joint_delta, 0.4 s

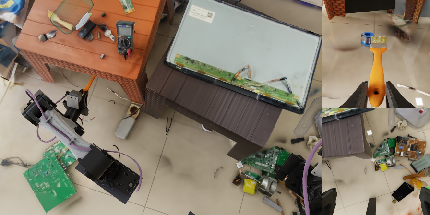R joints -13 74 90 -80 -6 -11, 271 -244 276, 45 0 -89, -1 -100 -1, 90. L joints 83 185 68 83 65 27, 192 528 -236, 94 25 -24, 27 -96 7, 19. Camera 53 29 1021, 21 14 -97, 56 -83 0

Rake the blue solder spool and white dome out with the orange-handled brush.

L502510502541514501496
